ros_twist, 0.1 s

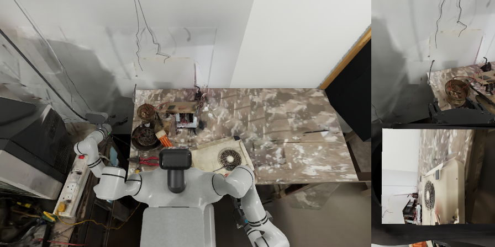R 37 -289 61, 89 26 -38, -36 -11 -93, 66. L 425 338 222, 79 -19 -58, -23 -97 1, 66. Camera -200 -32 1267, 49 0 -87, 0 -100 0

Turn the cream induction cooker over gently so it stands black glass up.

right_twist: {linear: {x: 0.023, y: 0.006, z: -0.084}, angular: {x: 0.03, y: -0.05, z: 0.01}}
right_gripper: {position: 0.066}
left_twist: {linear: {x: 0.000, y: 0.000, z: 0.000}, angular: {x: 0.00, y: 0.00, z: 0.00}}
left_gripper: {position: 0.066}
